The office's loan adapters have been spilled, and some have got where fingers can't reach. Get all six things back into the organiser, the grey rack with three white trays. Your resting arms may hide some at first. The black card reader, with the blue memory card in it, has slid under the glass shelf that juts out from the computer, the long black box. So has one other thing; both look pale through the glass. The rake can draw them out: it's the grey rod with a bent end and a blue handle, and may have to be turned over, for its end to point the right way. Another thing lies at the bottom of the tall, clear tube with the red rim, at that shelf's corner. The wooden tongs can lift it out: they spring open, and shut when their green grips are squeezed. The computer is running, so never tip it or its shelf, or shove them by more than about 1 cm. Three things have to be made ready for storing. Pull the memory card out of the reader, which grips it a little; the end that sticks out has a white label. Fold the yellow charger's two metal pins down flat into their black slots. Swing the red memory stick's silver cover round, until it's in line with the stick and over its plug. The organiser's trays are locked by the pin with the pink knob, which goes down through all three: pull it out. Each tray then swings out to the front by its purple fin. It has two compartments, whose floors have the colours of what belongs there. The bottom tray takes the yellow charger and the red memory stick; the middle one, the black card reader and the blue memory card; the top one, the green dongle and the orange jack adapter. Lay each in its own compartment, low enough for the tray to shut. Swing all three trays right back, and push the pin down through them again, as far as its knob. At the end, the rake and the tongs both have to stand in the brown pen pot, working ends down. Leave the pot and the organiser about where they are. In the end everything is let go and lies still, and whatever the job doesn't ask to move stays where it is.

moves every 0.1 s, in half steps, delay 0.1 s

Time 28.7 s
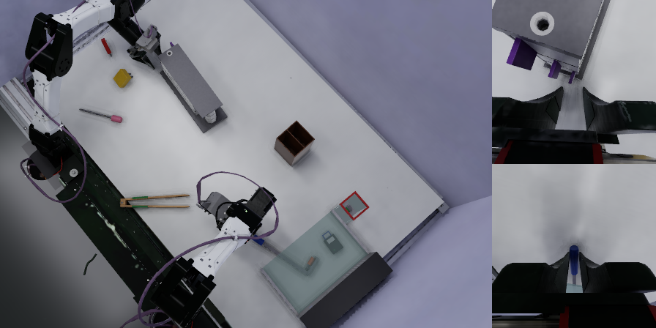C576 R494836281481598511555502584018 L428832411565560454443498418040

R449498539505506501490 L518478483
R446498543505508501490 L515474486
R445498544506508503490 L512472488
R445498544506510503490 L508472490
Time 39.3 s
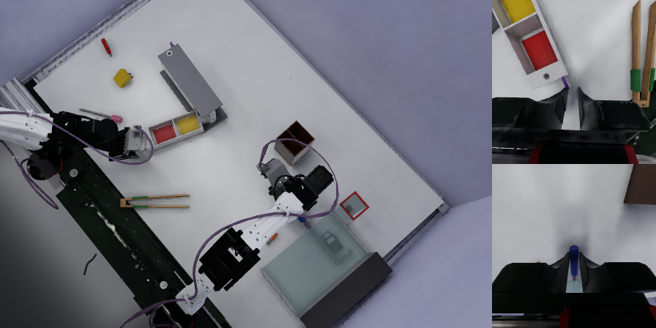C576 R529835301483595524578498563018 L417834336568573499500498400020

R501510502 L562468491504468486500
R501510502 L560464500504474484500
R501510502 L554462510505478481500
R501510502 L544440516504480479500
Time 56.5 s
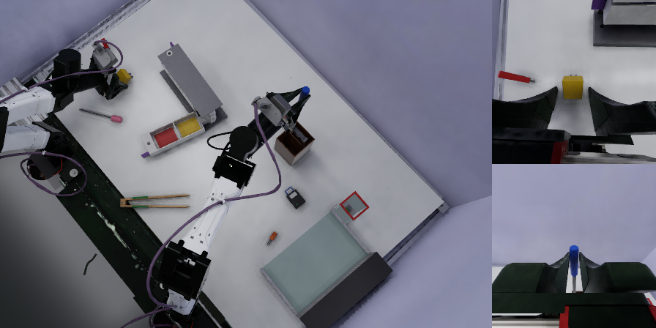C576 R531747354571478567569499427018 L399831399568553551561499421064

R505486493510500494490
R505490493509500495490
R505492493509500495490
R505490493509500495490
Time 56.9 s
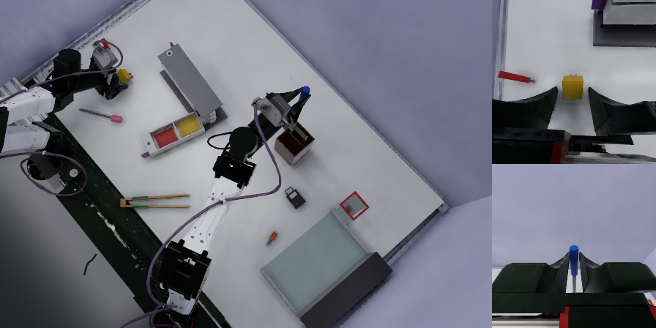C576 R531747354571477567569499427018 L399831399568553551561499421064

R505488493509500495490
R505488493509500495490
R504486491509500495490
R504486491509500495490
R505488493507500496490
R504486491507500496490
R504486491509500495490
R504486491509500495490
R505486493507500496490
R504486491506500494490
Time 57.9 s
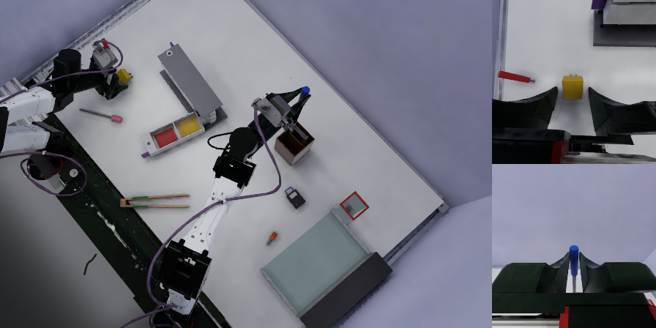C576 R531747354571477567569500427018 L399831399568553551561499421064

R504486491506500494490
R504486491506500494490
R504486491506500494490
R504486491506500494490
R503486494506500494490
R503484494507500496490
R500484496505500497490
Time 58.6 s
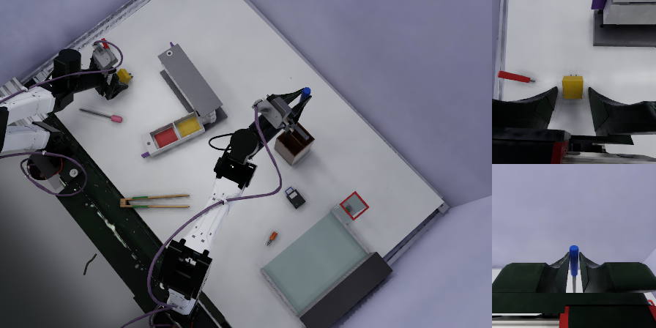C576 R532747353571475566569500427018 L399831399568553551561499421064

R498488497
R499492498
R499492498
R497492499
R499492498
R499492498
R499502498 L500502500500498500460
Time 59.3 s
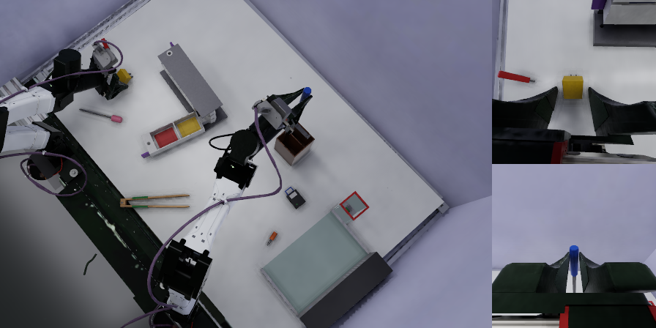C576 R532746353571474566568501427018 L399831399568553551561499421064

R499514498 L500500500500500500460
R497524499 L500500500500500500468
R499530498 L500502500500498500481
R498532501 L500500500500498500481
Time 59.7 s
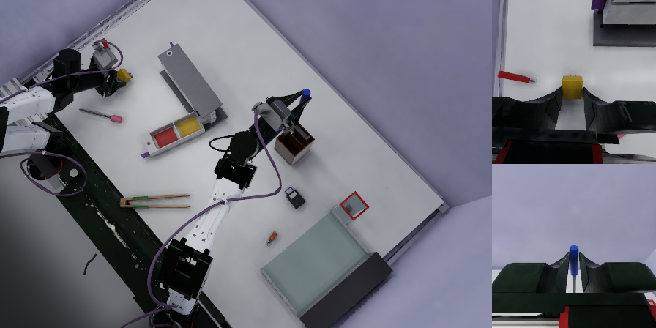C576 R532750353571475566568500427018 L399831399568553551561499421040

R498532501 L500500500500500500481
R499536503
R499538503
R499546503 L505498504491498512490
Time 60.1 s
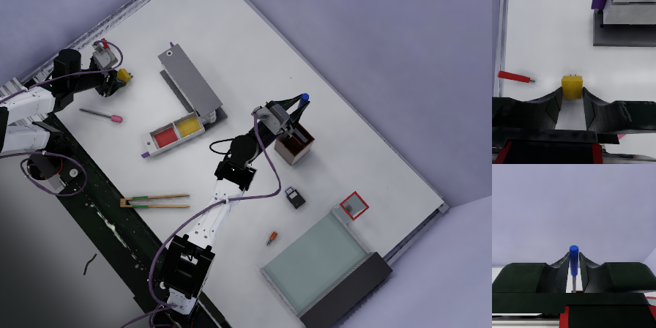C576 R532755353571475566568500427018 L399831399568553551561499421040

R499554503 L509496507480498526490
R501564502 L511492510473498537490
R499568503 L508504502466498545490
R499564503 L497524490459498552490
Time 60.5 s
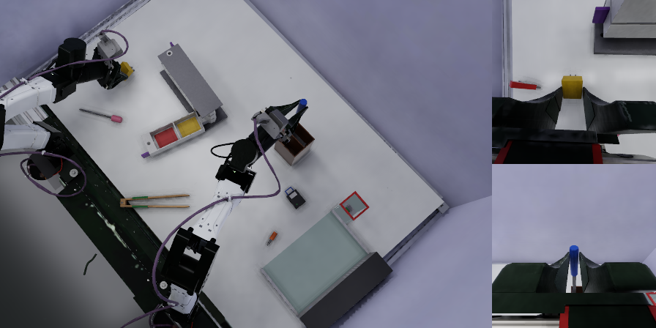C576 R532766353571476566568500427018 L402826403564559549561500421040

R500556500 L487536482454496557490
R499536498505498497490 L484536481455498559490
R499520498505498497490 L484532481459498557490
R499504498507500496490 L483530480460498554490
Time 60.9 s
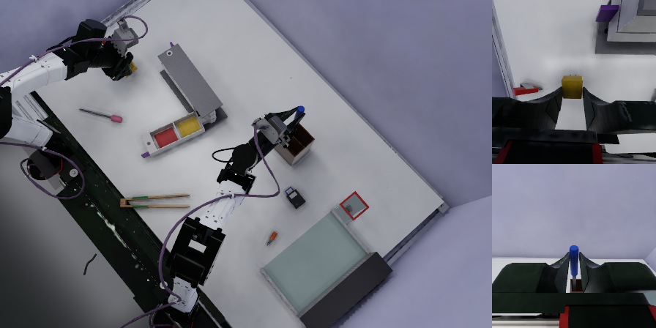C576 R532777353571477567569499427018 L405825405549579537561499421040

R500500500507500496490 L481528479461498553490
R498506501 L482526481462498550490
R500512500 L483522480466498548490
R498510501 L485524479473498537490
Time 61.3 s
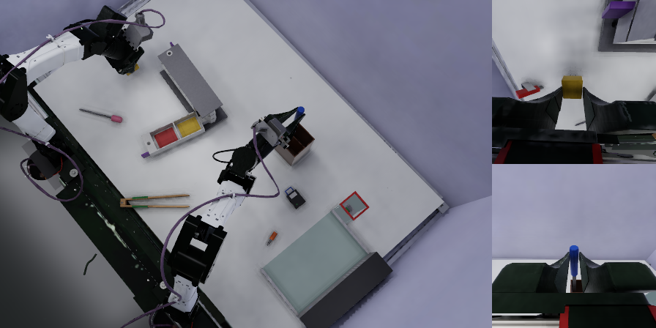C576 R532777353570474566569500427018 L407826407532592524561499421040

R498506501 L487526478481498527490
L488526479488496519490
L492524486491496512490
L501524495497498506490
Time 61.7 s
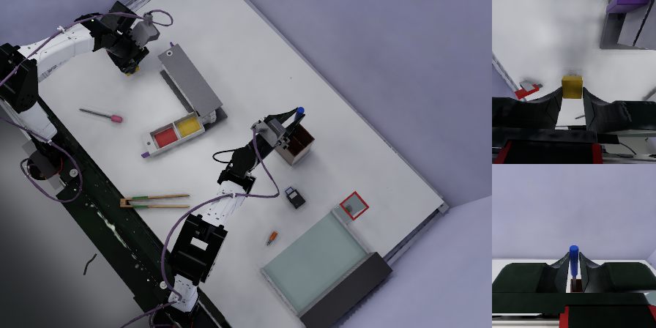C576 R532778353570474566569501427018 L407827406523596517561499420040

R500504500 L505526497499498503490
R498504501 L506528499502498499490
L507532500505498497490
L504540495504498495490
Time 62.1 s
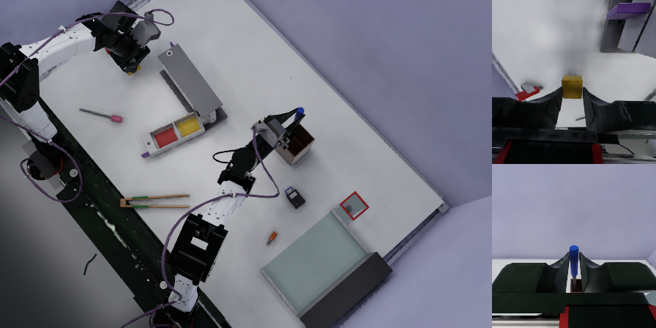C576 R532778353570474566569501427018 L408828408525595519561500421040

L501542490502498496490
L502538492502498496490
L499542487501498497490
L492540482
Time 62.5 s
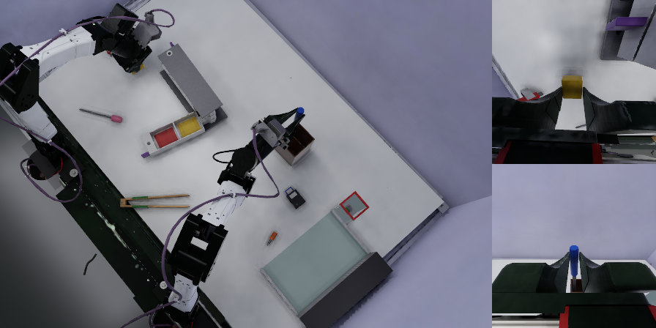C576 R532778353570474566569501427018 L410830410530593523561500421040

L487542478496498505490
L486542476493498504490
L487538478493498504490
L487532478494498506490
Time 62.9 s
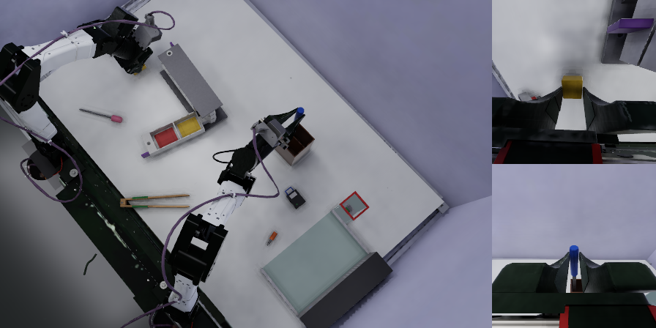C576 R532778353570474566569501427018 L410832410531592525561501421040

L489528477494498506490
L489528477494498506490
L487526478492498507490
L487526478492498507490
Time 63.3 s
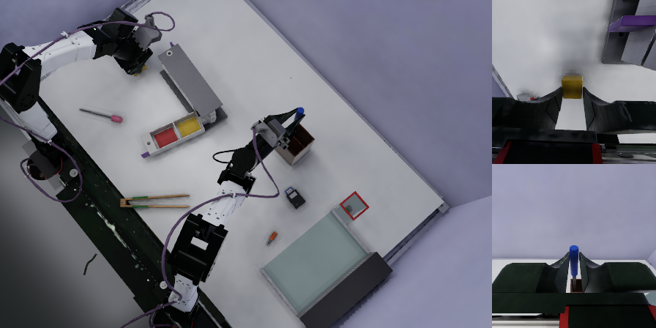C576 R532778353570474566569501427018 L410833410532591525561501421040

L487524478492498507490
L487524478492498507490
L487524478492498507490
L487524478492498507490
L487524478492498507490
L488524479492498507490
L491518484494498506490
L492516486496500505490
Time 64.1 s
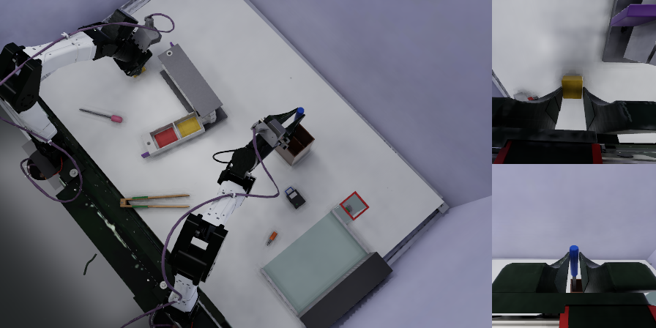C576 R532778353570474566569501427018 L410834409531592524561500421040

L492516486496500505490
R502504499 L498488480
R502508499 L503458473
R502510499 L509430467495502503490
R500508500 L523410461498504501490
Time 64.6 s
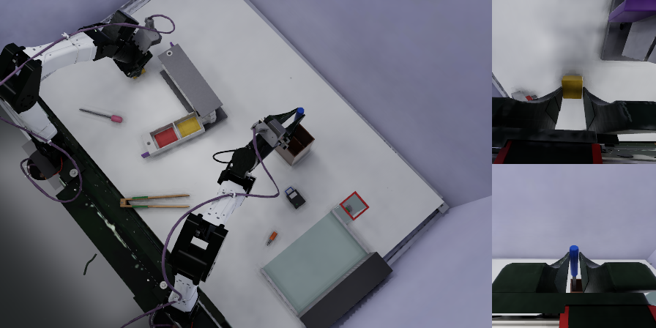C576 R532779353570474566569501427018 L409834406529593522561500421040

L540396465504504495490
L546396459508504493490
L532424467505500497490
R499498498500500500523 L532438463505500497490
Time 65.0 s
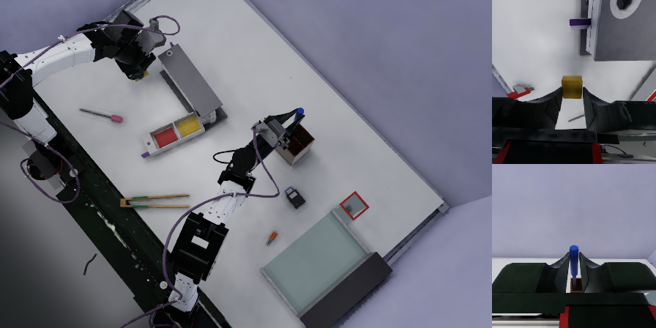C576 R532780353570474566569500427018 L415822400531593520558499418040

R499498498500500500523 L538444459
R500500500500500500521 L551440449506500494490
L546440464508502493490
L549446464508500490490
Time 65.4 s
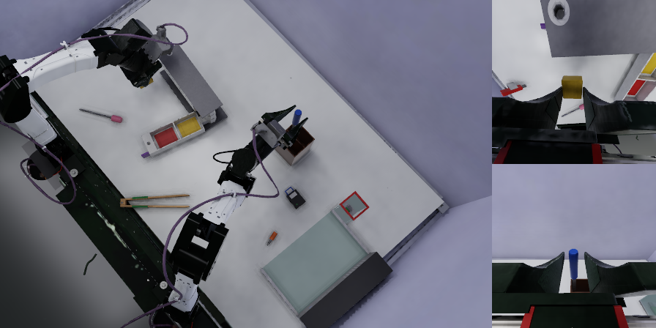C576 R532779353570473566569501427040 L421818391531593519555498417040

R500506500 L549454462508500490490
R500506500 L560460451508500490490
R500506500 L551462461508502490490
R500508500 L554464461508500490490
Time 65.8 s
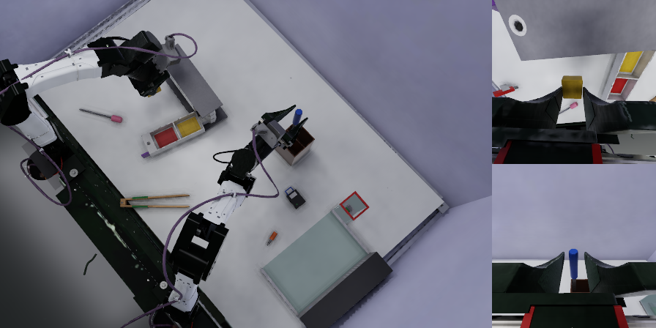C576 R532778353570472566569501427040 L428816383533593518552498415040

R500508500 L558470464510498489490
R500506500 L569472455510500489490
R500508500 L559476463508500490490
R500506500 L563486465507500489490
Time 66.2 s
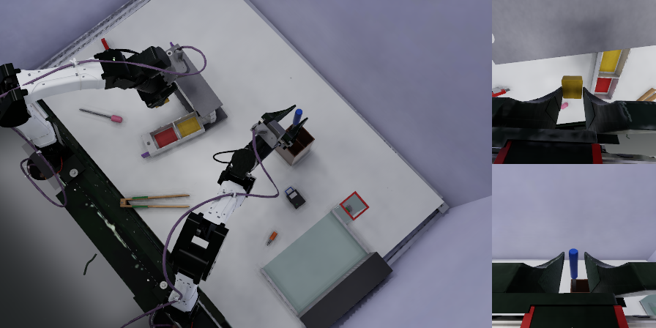C576 R532778353570472566569501427040 L435814374536592518549498413040

R500508500 L565496469508498490490
R498508501 L576502460508498490490
R500508500 L570496468508500490490
R489498490 L567500472509498488490
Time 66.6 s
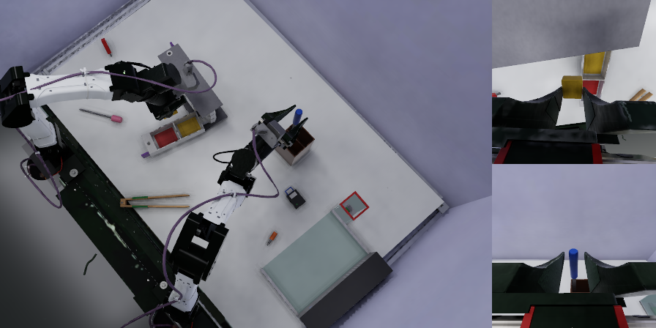C576 R532778353570472566569501427040 L442816366536592518547499412040

R479488480 L563504481508496486490
R468482470 L559506486508496486490
R463458464 L555508487507498489490
R445436453 L547500493507498489490
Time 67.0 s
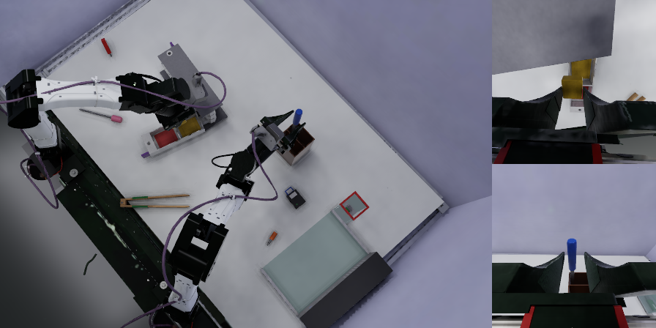C576 R530783350571476567569499427040 L447819360538591518546499411040

R432432443506500499500 L539494500507498489490
R431442441 L534490506507496489490
R464462458490496499500 L534490506508498490490
R498480480474492499500 L532492502507498491490
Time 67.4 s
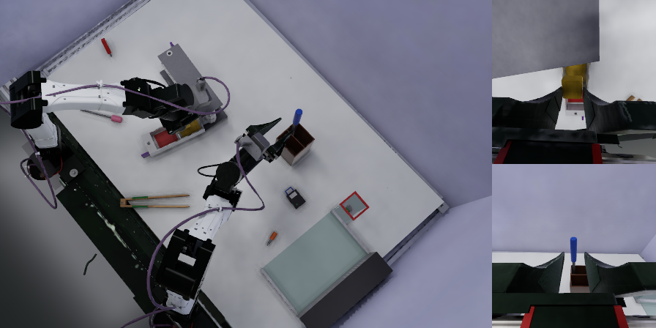C576 R521777343570475567569500428040 L450820359539590518546498411040

R524506493459488501500 L528494504508498493490
R531524498446484504500 L527492507505498493490
R531522498446480504500 L527488510507498491490
R524512498447476505500 L525486511507498491490
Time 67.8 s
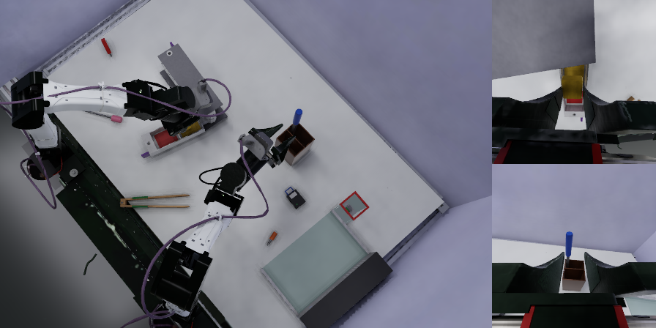C576 R525781341567491573572486432040 L450821358539590519545499411040

R516508491450474506506 L524488509507498491490
R510512485451472508506 L524488509505498493490
R507516477450472510506 L524488509505498493490
R504518472450472510500 L522488510505498493490
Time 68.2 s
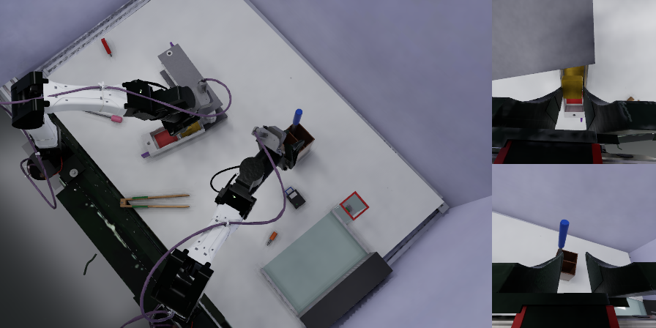C576 R529786339561510579578475443046 L451821358540590519545499411040

R501518467452470512500 L522488510506498494490
R498516462454470513500 L522488510506498494490
R495514456455468515500 L522488510505498493490
R493514453455468515500 L522486510505498493490
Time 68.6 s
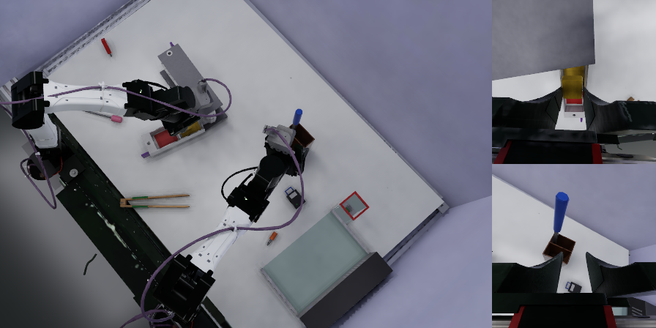C576 R532793334551533580585468459047 L451821358539590519545499411040

R487516450456464516505 L522486510505498493490
R483522447458462520505 L522486510505498493490
R481532444458460523510 L522486510505498493490
R478540443459460524507 L522486510505498493490
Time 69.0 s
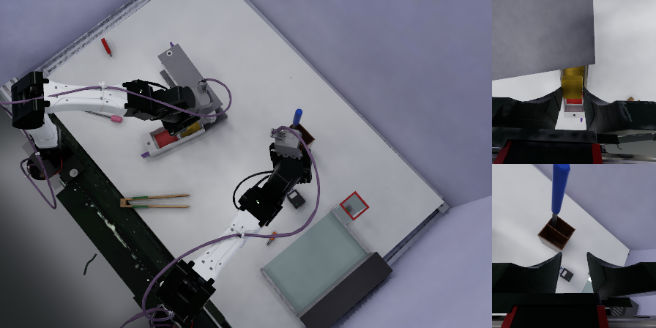C576 R534795326538551577591467477052 L451821358539590519545499411040

R476548442459456529505 L521486508505498493490
R470550441460454530500 L518490508506498494490
R469546439465452532500 L510494506
R467540440470450532500 L505498501
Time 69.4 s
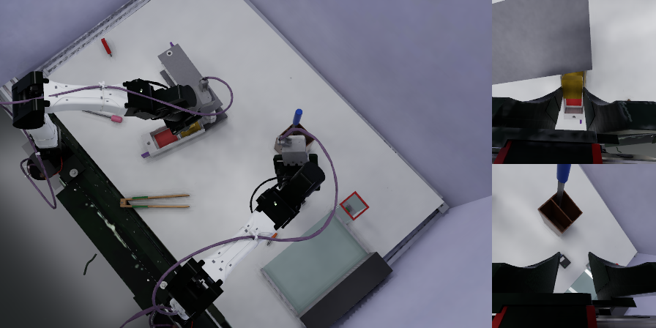C576 R535801319520567571596473499058 L453820359542589520546499411040

R466536441475446533500 L504500500
R466534446481444534500 L504498500
R466534450488444535500 L504498500
R464534451493442536500 L504498500
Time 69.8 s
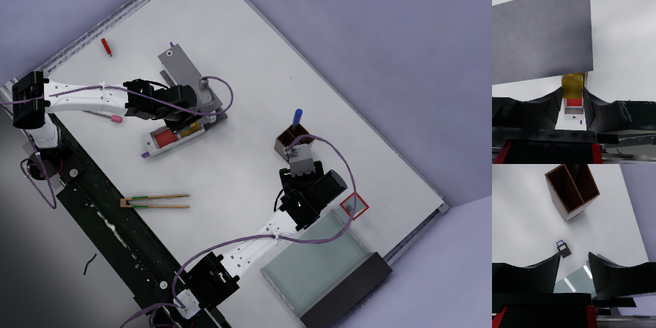C576 R537808311498577564596484522058 L453820359542588521546499411040

R468534456502442536500 L504498500
R471534462509442534500 L504498500
R468534470512452532500 L503498498
R465528479512462528500
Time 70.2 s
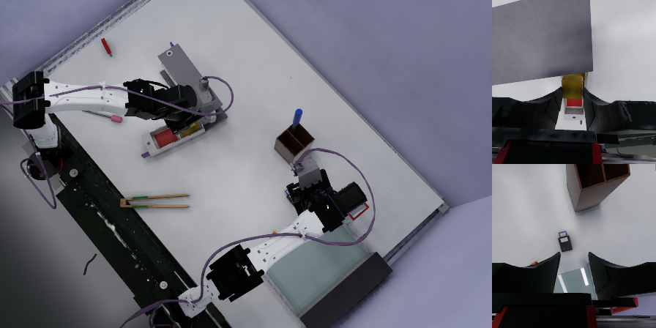C576 R540816305476577559589494545058 L453820359542588521546500411040

R460518487512472525500
R460506495509482520500
R467498499510490517500
R471496498507496517500
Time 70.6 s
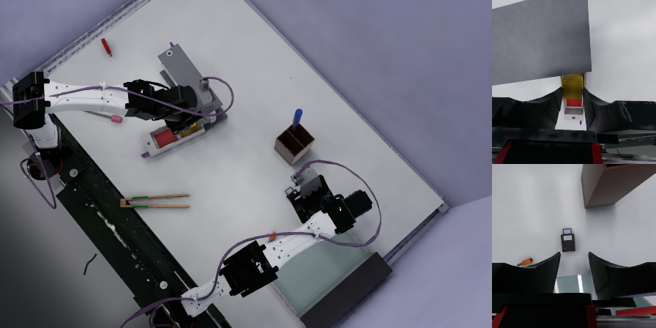C576 R539823304464574557582496557058 L453819359542588522546500411040

R471498498506498518500
R472504496504500519500
R471510494502502520500
R471512494502502520500
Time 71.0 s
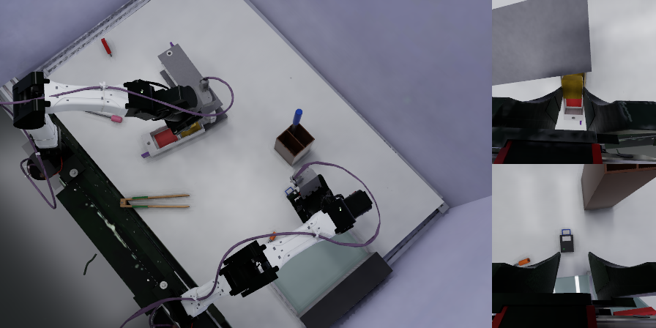C576 R539824304464573558581494559058 L453819359542588522546500411040

R471510494502502520500
R472504496502502520500
R472504496502502520500
R471502494500502521500
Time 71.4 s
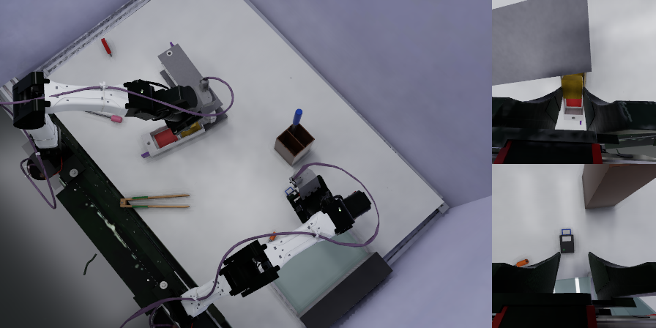C576 R539825304464573558581493559058 L453819359542588522546500411040

R471502494500502521500
R470500492500502521500
R470498492500502521500
R470498492500502521500
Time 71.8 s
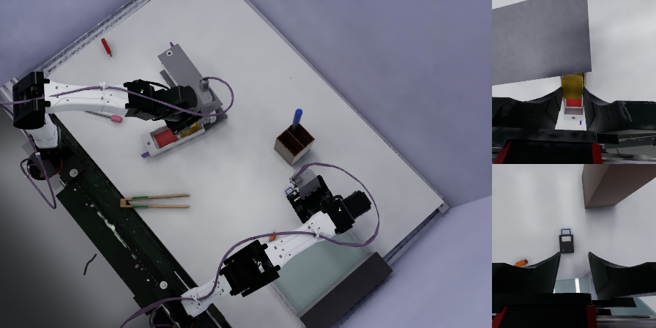C576 R539826304464573558581494559058 L453819359542588522546500411040

R470498492500502521500
R470498492500502521500
R470498492500502521500
R470498492500502521500
R470498492499502519500
R474498492500502516500
R480498493500500512500
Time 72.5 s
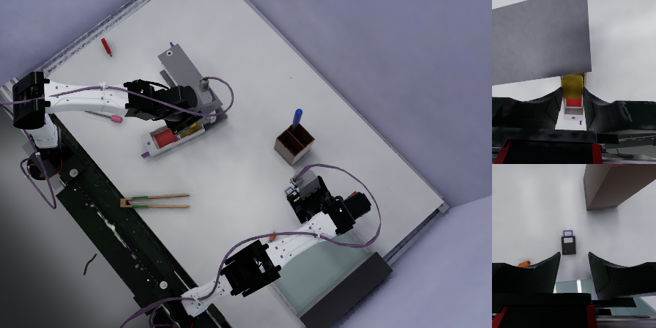C576 R537826304461571559581497558058 L453819359542588522546500411040

R485496495498500508500
R488496495499500505500
R489496497
R491496496
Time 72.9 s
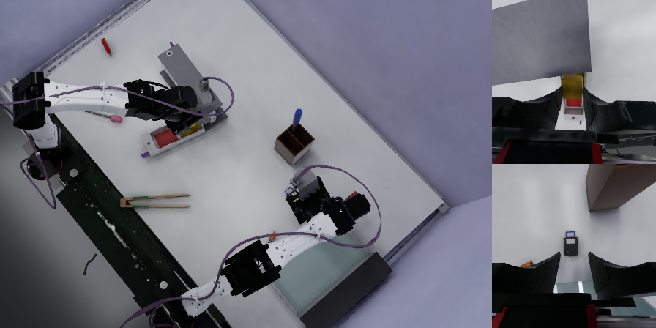C576 R536826304460570559581498558058 L453819359542588522546500411040

R491496496
R489496497
R489496497
R491496496
R492496498
R492496498
R492496498
R492496498
R492496498
R492496498 L500512500
R492496498 L499522498
R495496499 L499522498
R495496499 L494530497
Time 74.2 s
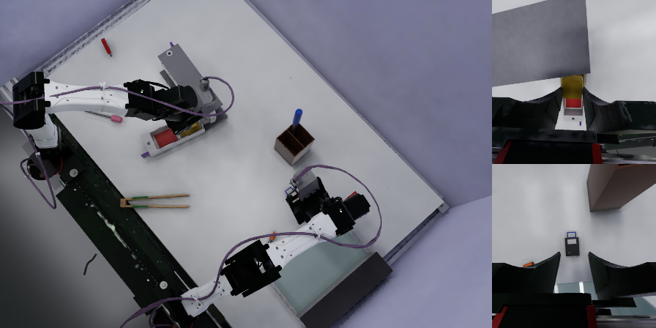C576 R536826303459570559581499558058 L454820359543587522546499411040

R497496499 L492534498
L490536499
R498496501 L490536499
L493534500
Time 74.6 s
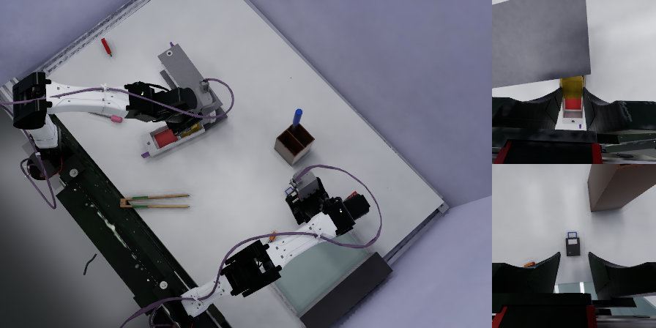C576 R535826303458570558581500558058 L454822359544587522546499411040

L496534500
R498496501 L496536500
R500496500 L493532500
L490528499499500505490
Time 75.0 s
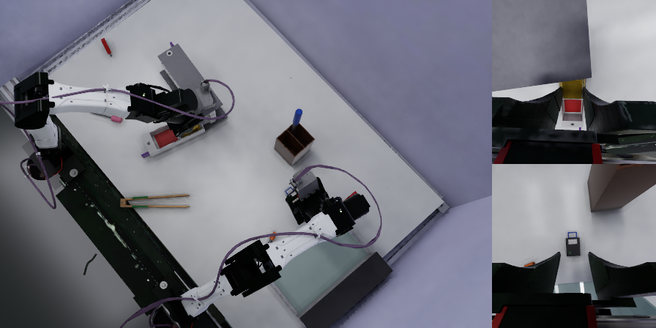C576 R535826303458570558581500558058 L455824359544587522546499411040

R500496500 L490522499
L490522499
L490522499499500505490
L490522499499500505490
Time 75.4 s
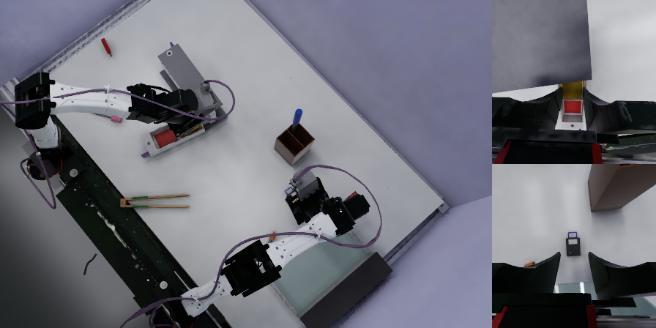C576 R535826303458570558581500558058 L455824359545587522546499411040

L488522500499500505490
L487522498499500505490
L487522498498500508490
L487520498498500508490
L488520500498500508490
L490520499499500505490
L490518499499500505490
L490518499499500505490
L490518499499500505490
L488518500499500505490
L490518499499500505490
L490518499499500505490
L490516499499500505490
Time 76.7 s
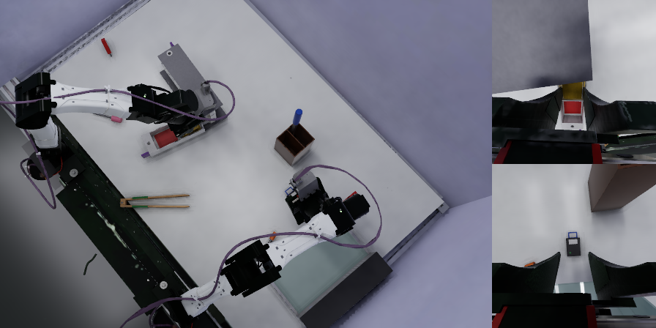C576 R535826303458570558581500558058 L455825359544587522546499411040

L490516499
L490516499
L490516499
L490516499
L490514499
L493510500
L497504499
hold
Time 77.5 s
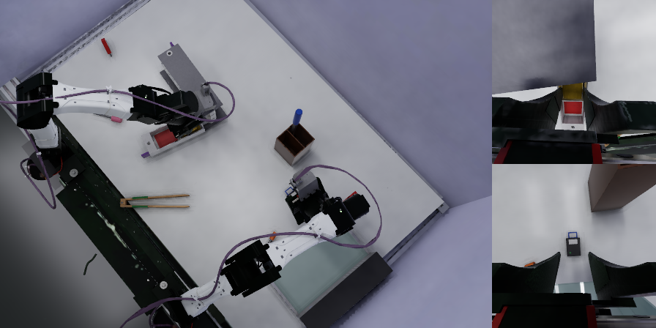C576 R535826303458570558581500558058 L454827359542588522546500411040

hold
L498500501498500501514
L498500501498500501507
L498500501498500501506
